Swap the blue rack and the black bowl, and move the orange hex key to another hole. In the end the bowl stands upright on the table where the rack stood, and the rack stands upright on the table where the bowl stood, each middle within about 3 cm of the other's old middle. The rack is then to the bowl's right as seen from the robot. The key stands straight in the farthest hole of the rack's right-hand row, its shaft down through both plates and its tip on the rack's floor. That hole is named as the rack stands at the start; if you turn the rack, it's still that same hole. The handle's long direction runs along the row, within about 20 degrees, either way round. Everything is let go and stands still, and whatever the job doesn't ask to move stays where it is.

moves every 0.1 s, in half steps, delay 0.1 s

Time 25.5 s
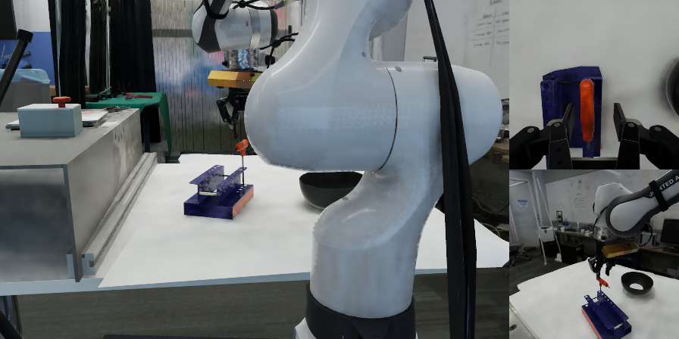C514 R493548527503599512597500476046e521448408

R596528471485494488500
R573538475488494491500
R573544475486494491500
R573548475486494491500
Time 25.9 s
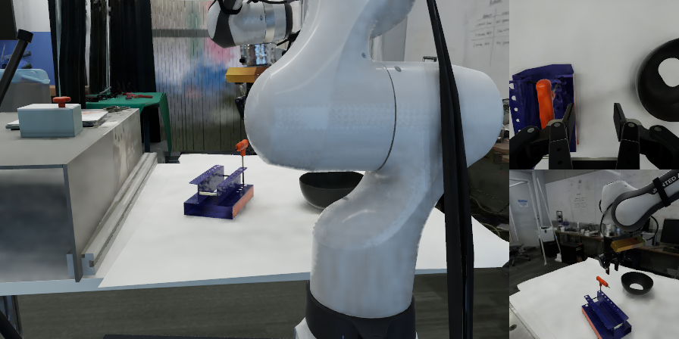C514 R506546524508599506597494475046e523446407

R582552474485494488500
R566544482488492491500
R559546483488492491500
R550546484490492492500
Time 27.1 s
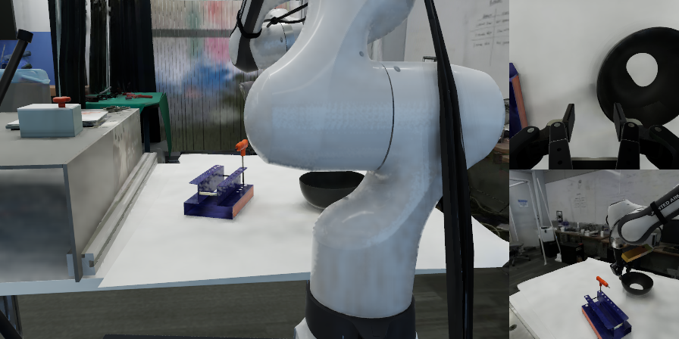C514 R525560518517599496595483475046e525449410

R515534501500492500500
R515532501500492500500
R514526503500492500500
R512520502500492500500
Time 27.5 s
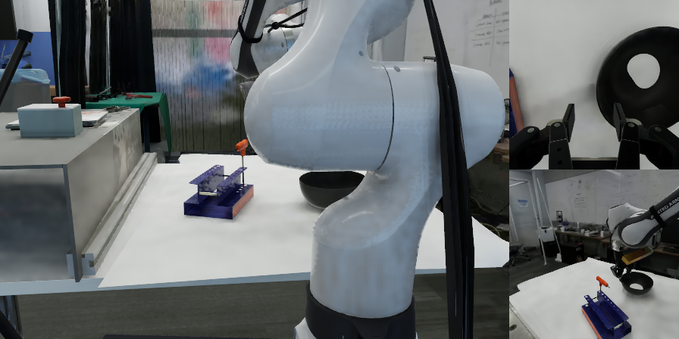C514 R525562518517599496595483475046e525450411

R510516502500492500500
R510514502500492500500
R510514502500492500500
R510514502500492500500
R508512501500494500500
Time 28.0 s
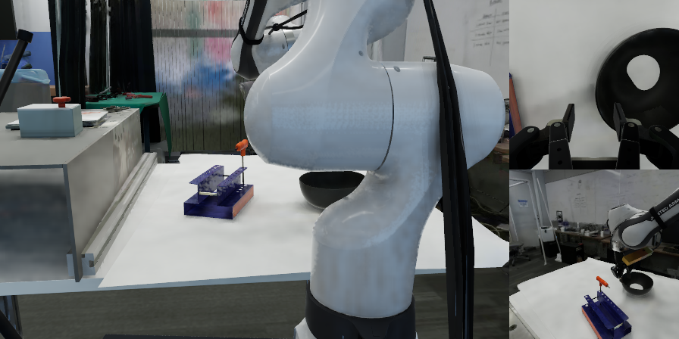C514 R526563518517599496595483476046e526450411

R502510501
R498504499
R496500501
hold
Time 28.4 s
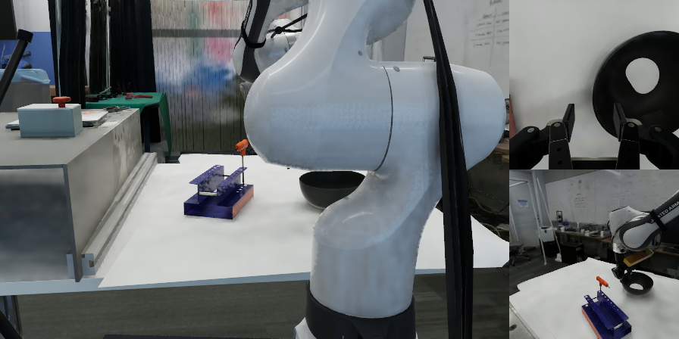C514 R527565518517598496596483478046e526450412

hold
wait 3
R504514499
R506530500
R505532498
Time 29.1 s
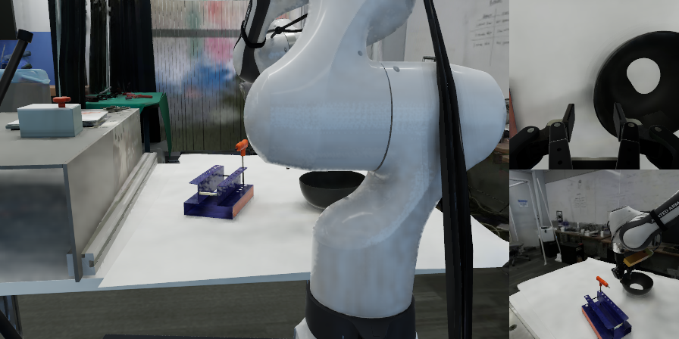C514 R527565518517599497596483478046e526450412

R505538498
R505536498
R505534498
R507530498
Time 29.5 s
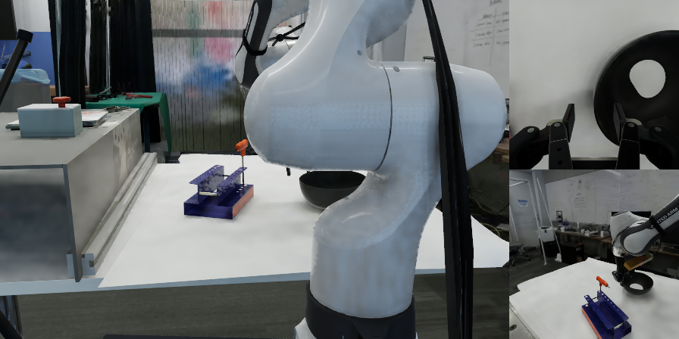C514 R527570518517599497596483479046e527451413

R507526498
R506524500
R506524500
R504524499
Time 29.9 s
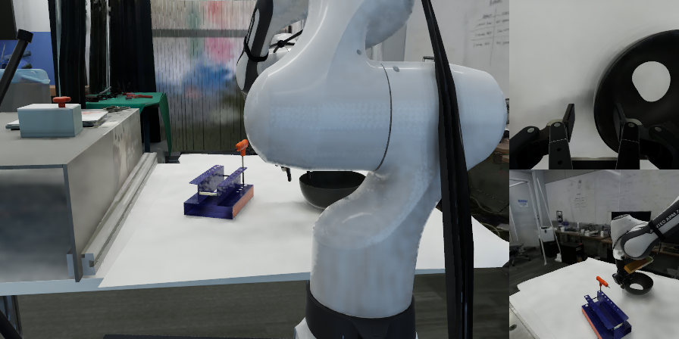C514 R528573518516599497596483479046e527452415

R505518498
R505512498
R504508499
R504506499
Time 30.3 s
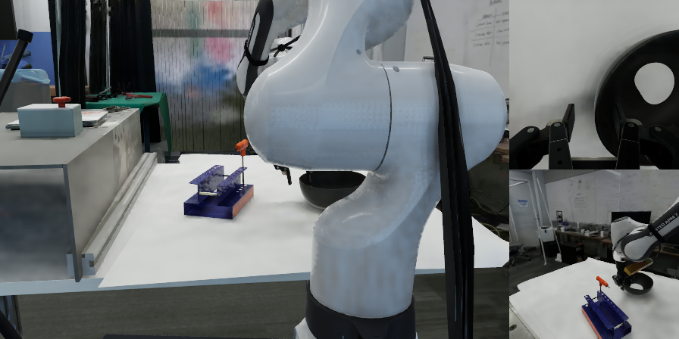C514 R528575518516599496596483479046e527453416

R504504499
R504504499
R503504499
hold
hold
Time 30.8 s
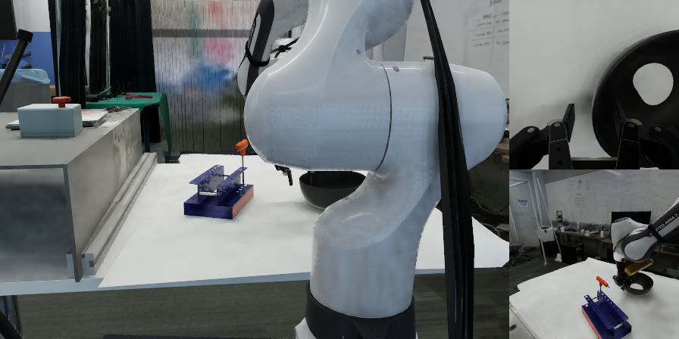C514 R529576518516599496596483479046e527453416

hold
hold
hold
hold
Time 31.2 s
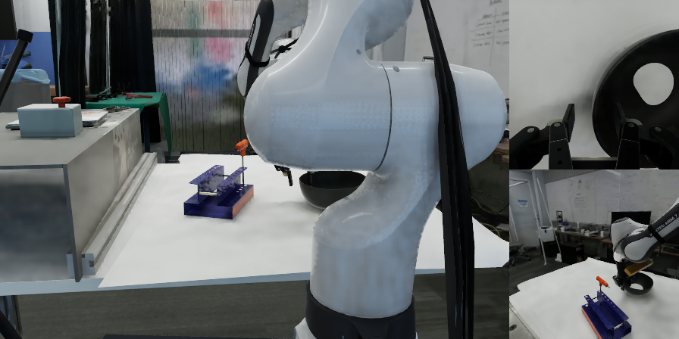C514 R529576518517599496596483479046e527453416

hold
hold
R502498501498500499460
R500498500498500499460
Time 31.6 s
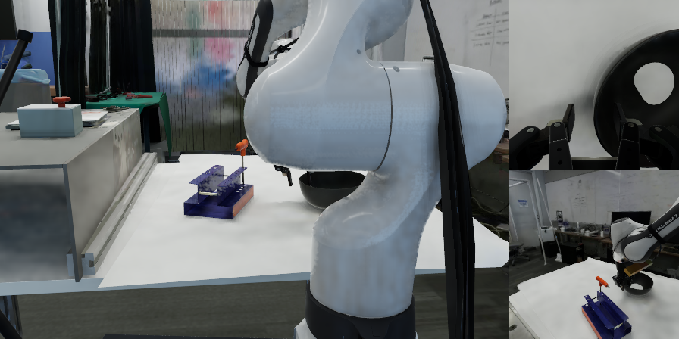C514 R529576518517599497596483478044e527453416

R500498500498500499460
R500500500498500499469
R500500500498500499479
R500498500500500500489
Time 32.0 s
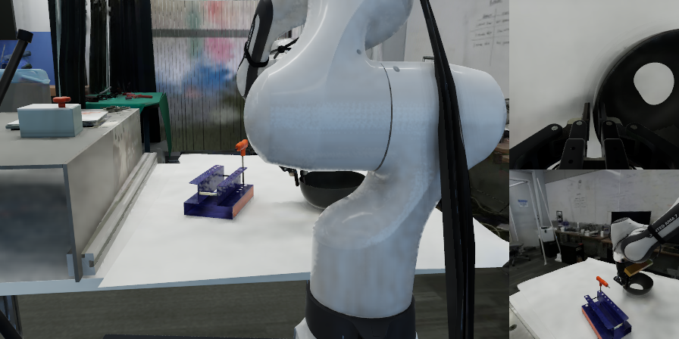C514 R529576518517598497596483478009e527453416

R500498500500500500495
hold
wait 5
R499472497
R496448494
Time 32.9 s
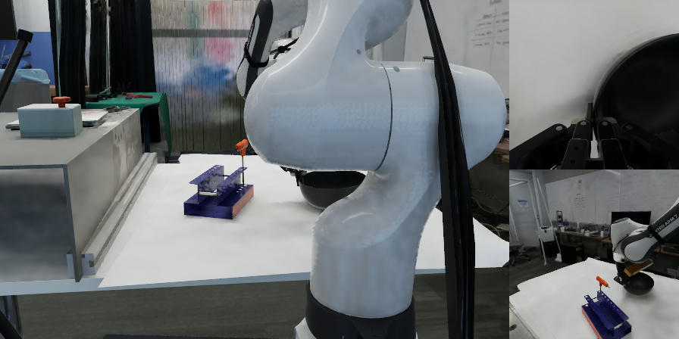C514 R529576518517598497596483478005e527453415

R482442468
R466442441
R455450420
R446468402
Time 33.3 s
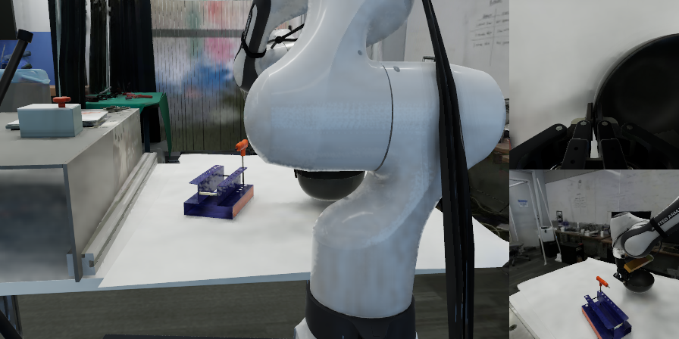C514 R526570517518598497596482478005e526450412

R445480393
R447488389
R463492410
R463494414
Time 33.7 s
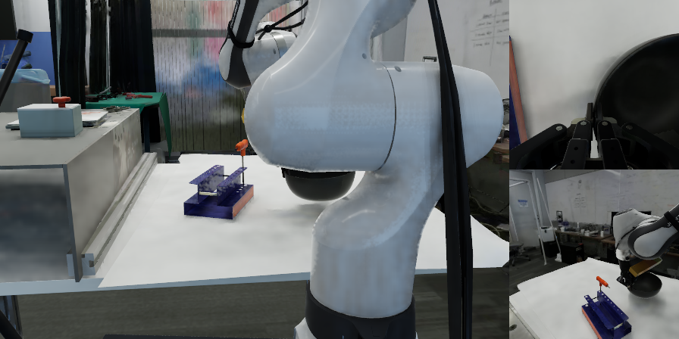C514 R518567504518598495596482478005e524445405

R461494414
R455494407
R462494422
R461492420
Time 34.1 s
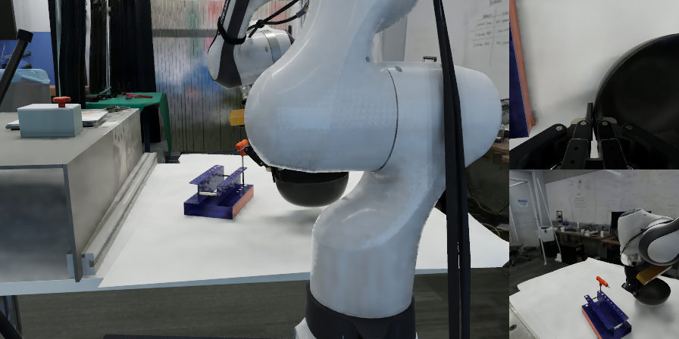C514 R513567495518598494596481478005e523441399

R460492417
R454494409
R462494422
R461492420
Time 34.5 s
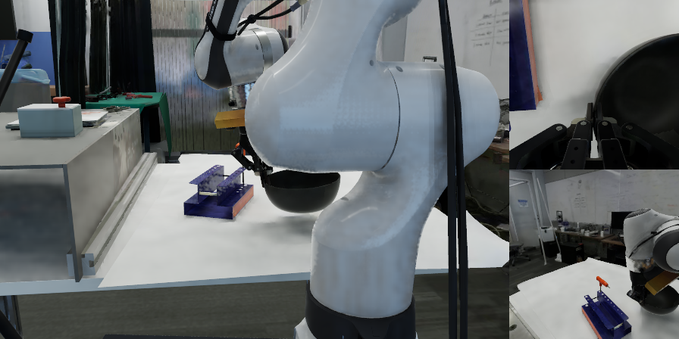C514 R505567484518598494596481478005e522438392

R460492417
R457494412
R466494428
R470504436
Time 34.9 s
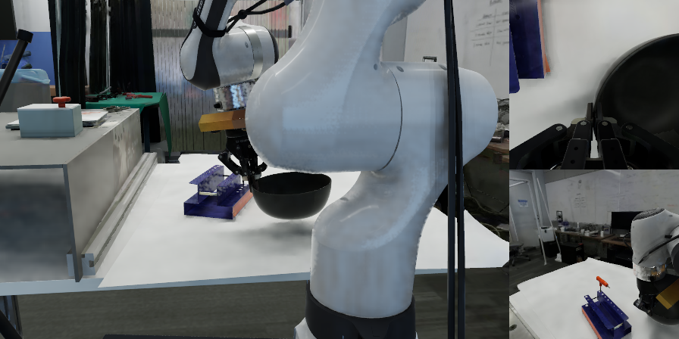C514 R499567474519598495596481479005e522435386

R476512444
R477518447
R482516457
R490518469
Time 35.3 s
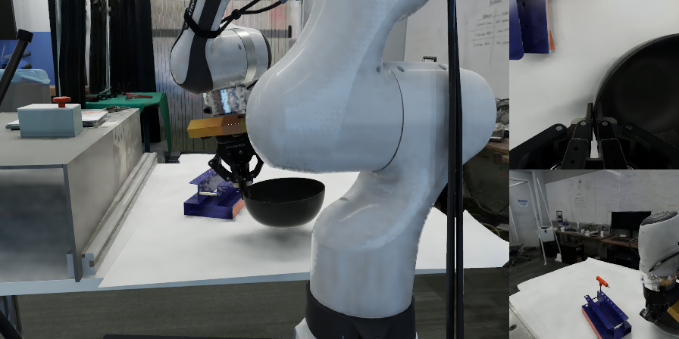C514 R495569467519598495596481479005e522434382

R494518481
R498520487
R499520491
R500518494
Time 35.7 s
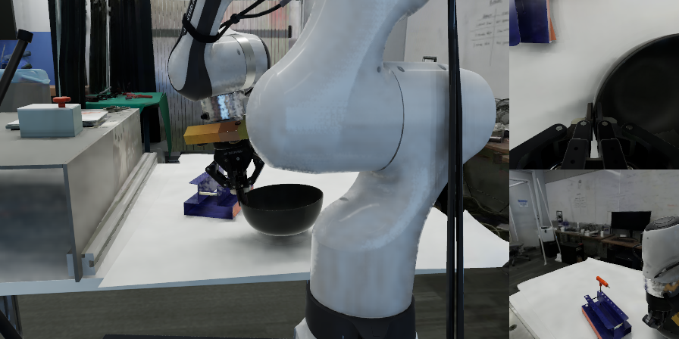C514 R494571464518598495596481479005e521434382

R499520496
R499524496
R499528496
R499524496
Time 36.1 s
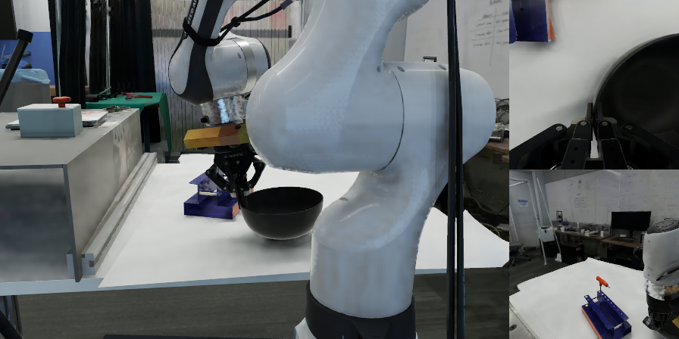C514 R494573464518598496596482479005e521435383

R499518497
R501512498
R501510498
R501508498
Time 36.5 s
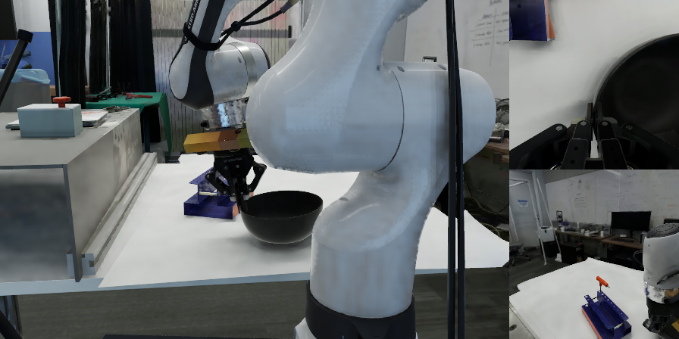C514 R494575464518598495596481479005e521435384

R501508498
R501508498
R503506499
hold
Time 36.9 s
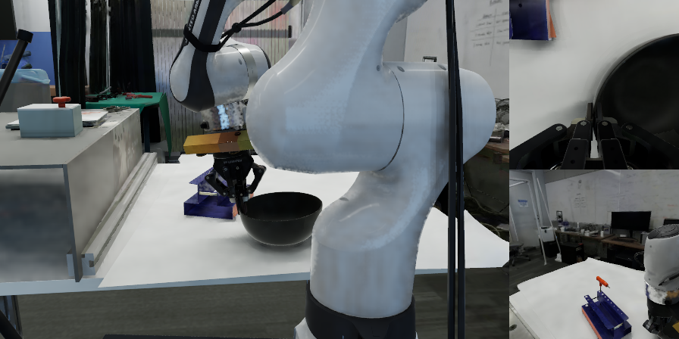C514 R493576464517598496596482478005e521435384

hold
hold
hold
hold
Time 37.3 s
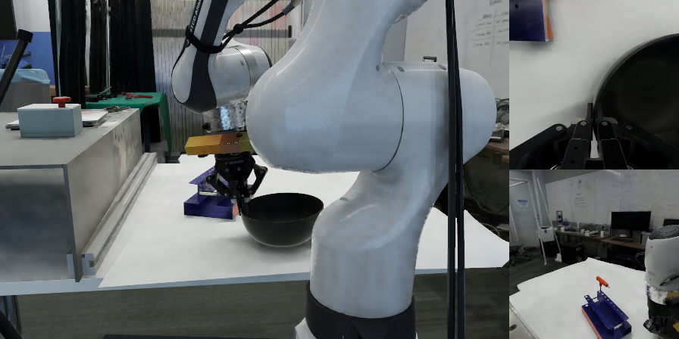C514 R494576464517598497596483478005e521435384

R498498499498500499540
R498498499498500499540
R500498500498500499538
R500498500498500499529
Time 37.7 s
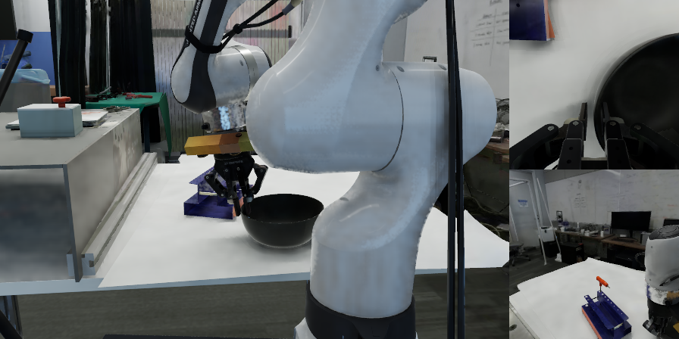C514 R494576464517598497596483478023e521435384

R500498500498500499519
R500498500498500499510
hold
hold
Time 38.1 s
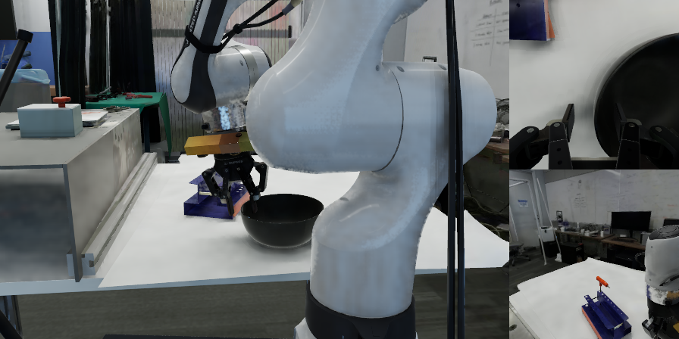C514 R494576464517598497596483478047e521435384

hold
hold
hold
hold
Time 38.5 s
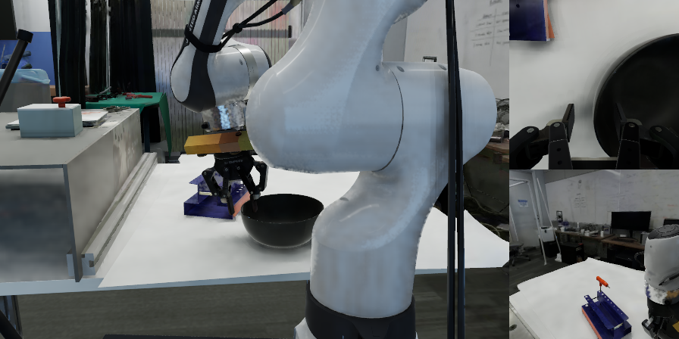C514 R494576464517598496596482478047e521435384

hold
R494472500
R489442502
R475408521501500504500
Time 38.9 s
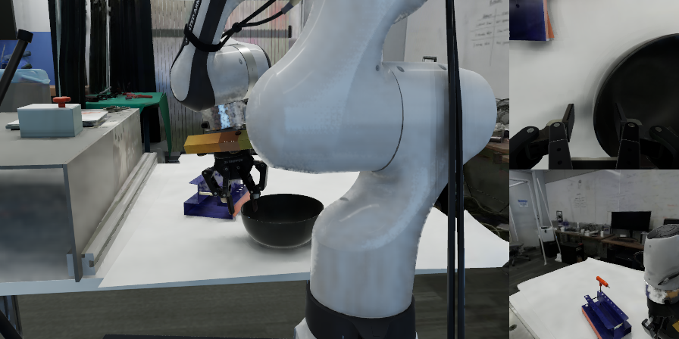C514 R494575464518598496596481478047e521435383

R461380537502500507500
R456400556503500510500
R454430568502500511500
R454464575502500513500
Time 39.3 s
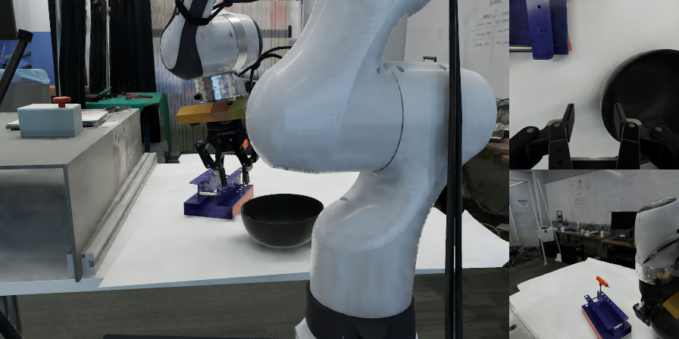C514 R489561471516599497596483477047e521434381

R463490555498500510500
R463502561497500509500
R461506571498500512500
R457504584498500512500
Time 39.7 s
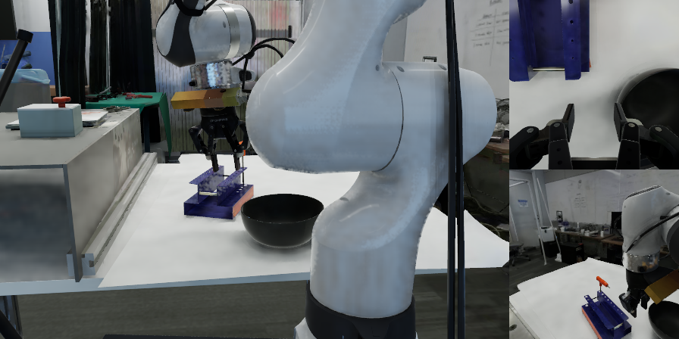C514 R484557479513599499596487476047e520435384

R467502569498500510500
R465502572498500510500
R462502576498500512500
R457500584500500513500
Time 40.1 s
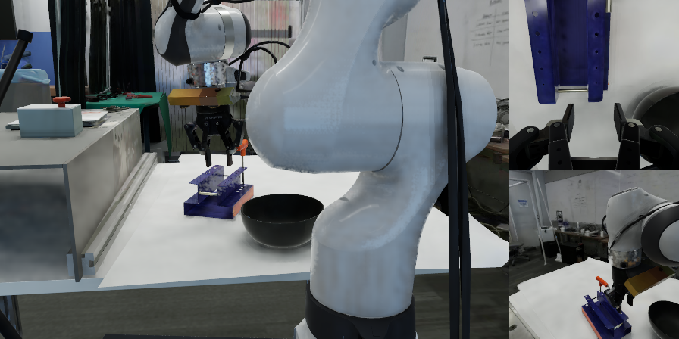C514 R479557490509600500597492475047e518439393

R465502568498500510500
R468510565498500510500
R470514559498500510500
R471516556498498510500
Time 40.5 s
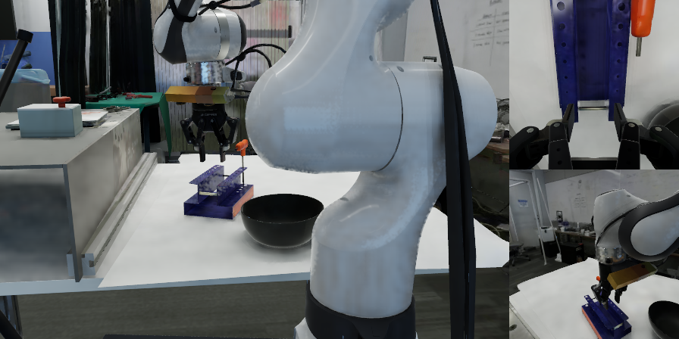C514 R474557500505600500597496474047e517443400

R473514550499498508500
R479512539499498508500
R483514530498498506500
R486516521
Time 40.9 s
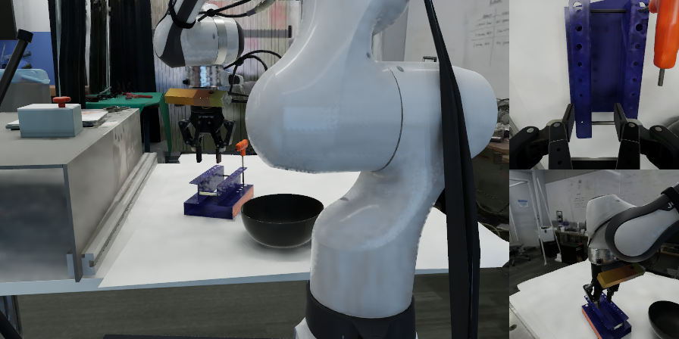C514 R472559506502600501597498474047e516446405

R488518517
R489518513
R489518513
R489518513
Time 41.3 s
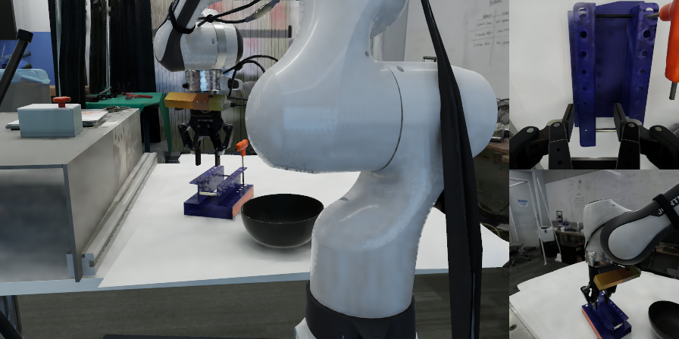C514 R471561508501600500597499474047e515449408

R490514511
R490510509
R491506507
R493502508
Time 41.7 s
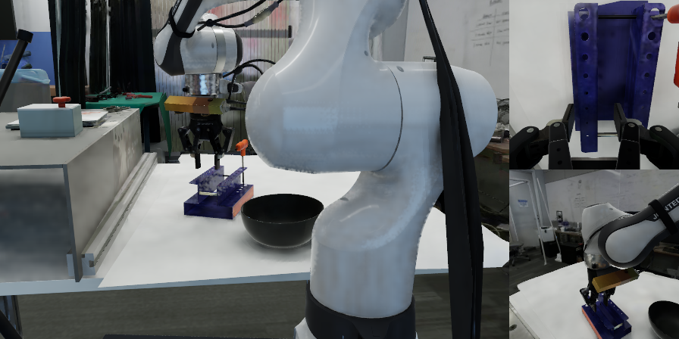C514 R470563509501600499597498474047e514450409

R493500508
R494500506
R494502504
R497502503
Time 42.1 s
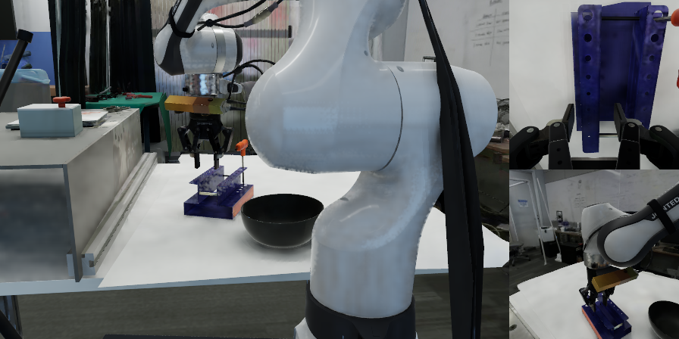C514 R470563510500600499597499475047e514450410

R497502503
hold
hold
hold
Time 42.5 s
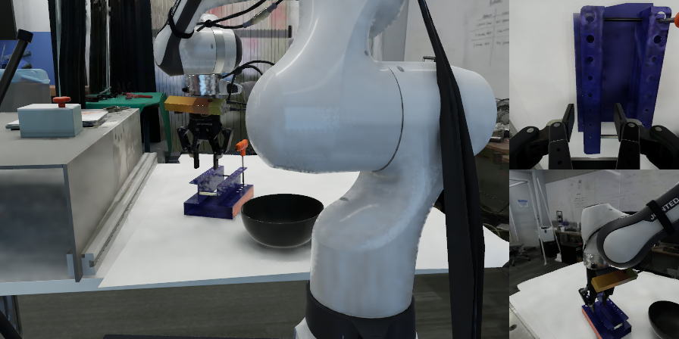C514 R469564510500600499597500475047e514450410

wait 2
R498516495
R495530492
R495532490
R497536490
R502534490
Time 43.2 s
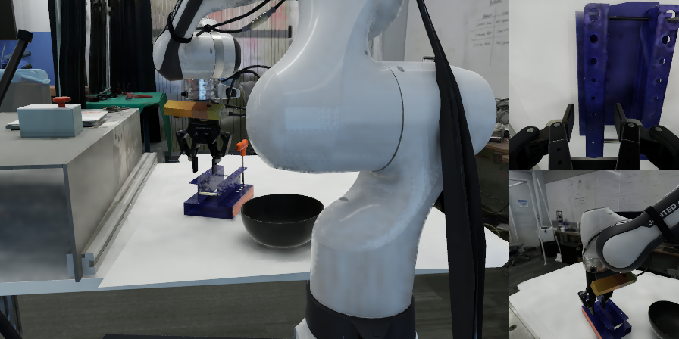C514 R468566510500600500597500476047e513451411

R503530491
R503526491
R503522491
R503520491
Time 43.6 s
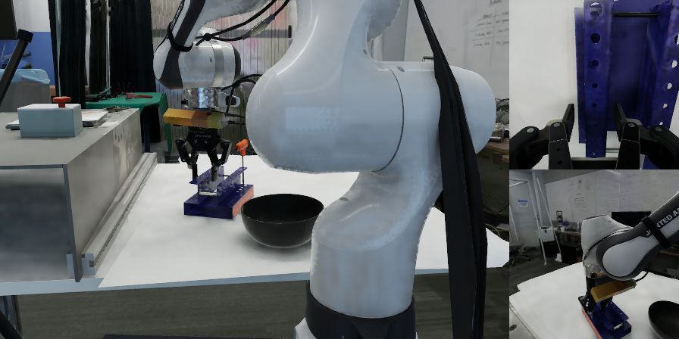C514 R468571510499600499597500476047e513453413

R505520491
R505520491
R505514491
R505510491
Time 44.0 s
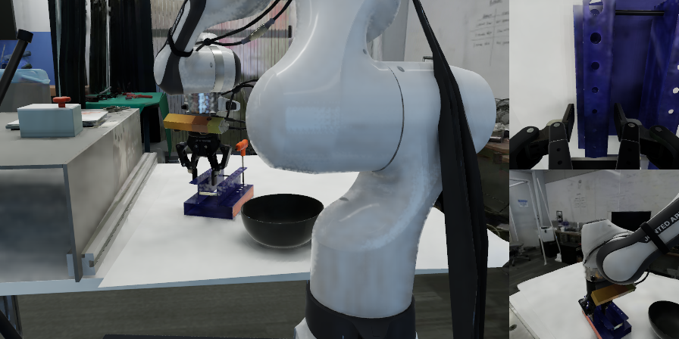C514 R468574510499600499597501476047e512454413

R503504491
R503502491
R503500491
R505500491
R505500491
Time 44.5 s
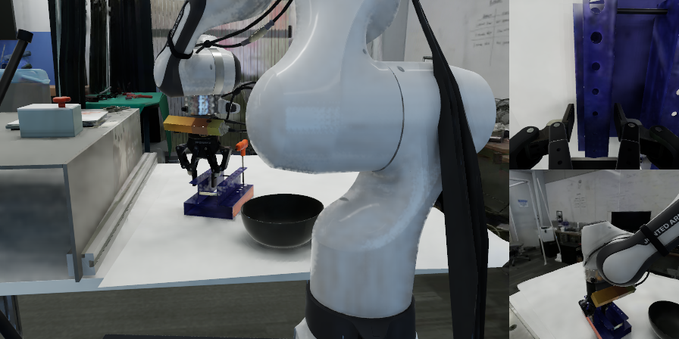C514 R468575510499600499597501476047e512454414

R505498493
R504496495
R505494498
R505492498
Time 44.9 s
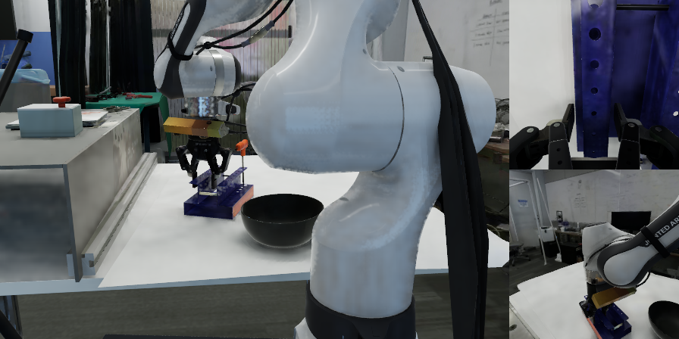C514 R468576509499600499597501476047e512454414

R505494498
R505494498
R503498499
hold
